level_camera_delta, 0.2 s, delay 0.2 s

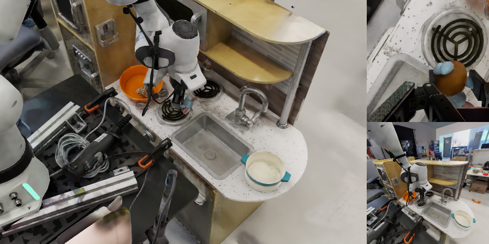R -16 960 885, -6 99 15, 21 -14 97, 47. Camera 1136, 0 77 64, 100 0 0

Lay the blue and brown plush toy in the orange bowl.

R410480584511438496460
